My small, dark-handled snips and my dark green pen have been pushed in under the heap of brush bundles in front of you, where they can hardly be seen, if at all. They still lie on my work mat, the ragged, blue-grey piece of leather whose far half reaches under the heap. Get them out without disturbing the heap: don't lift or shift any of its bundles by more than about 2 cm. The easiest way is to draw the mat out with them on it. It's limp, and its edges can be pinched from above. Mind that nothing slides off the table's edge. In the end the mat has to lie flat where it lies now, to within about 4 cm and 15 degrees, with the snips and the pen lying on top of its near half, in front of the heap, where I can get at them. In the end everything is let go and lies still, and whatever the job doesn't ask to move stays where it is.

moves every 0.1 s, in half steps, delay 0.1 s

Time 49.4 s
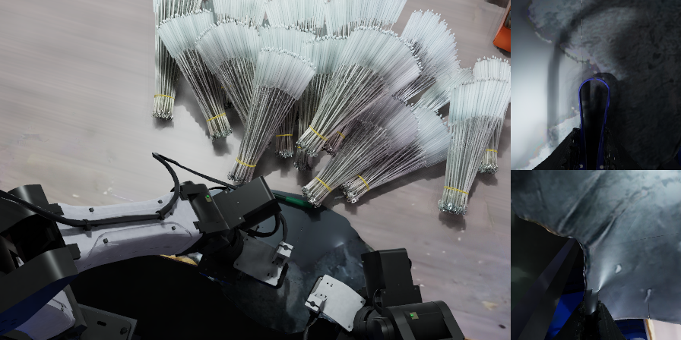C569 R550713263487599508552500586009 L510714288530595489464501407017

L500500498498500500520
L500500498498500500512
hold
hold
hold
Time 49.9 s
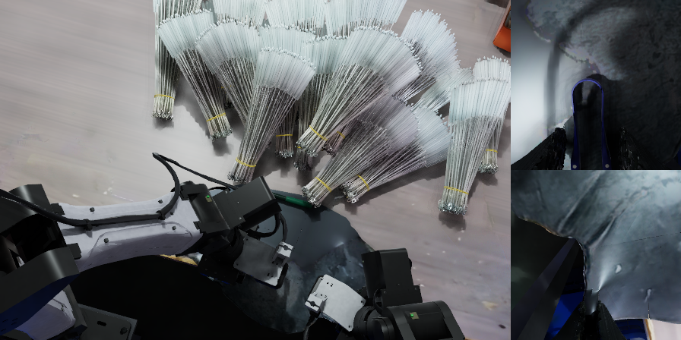C569 R550713263487599508552500586009 L510714288530595489464501407036

L500474500
L500448500
L511434516
L523424530501498496500
L533436550501496496511
L531452563500494498511
L533476571496494503515
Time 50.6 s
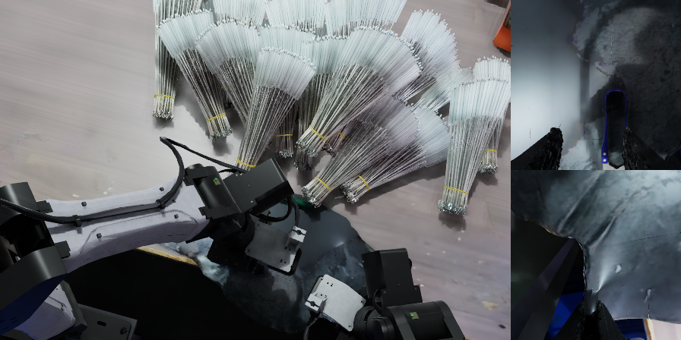C569 R550713263487599508552500586009 L515705293532594491467503406044

L533492569495496505509
L527494554495500503505
L524494546496500501509
L520496537496500501509
L519498533496502499505
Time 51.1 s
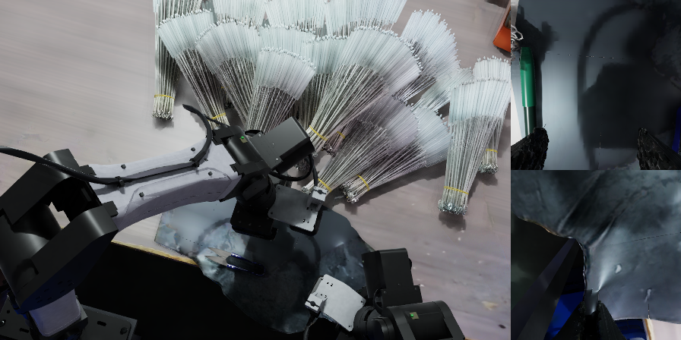C569 R550713263487599508552500586009 L522705306531595493472502404062

L516498527496502499500
L508494517
L506496511
L506500507
L506504509
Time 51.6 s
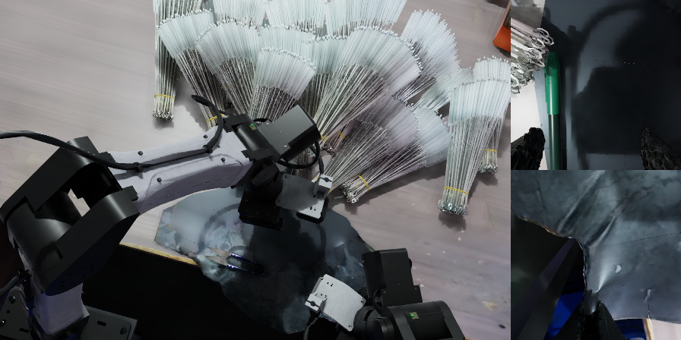C569 R550713263488599508552500586009 L524706311531595493473501404064

L508506511
L511504514
L513502516501502494500
L513498516
L515492513501502494500
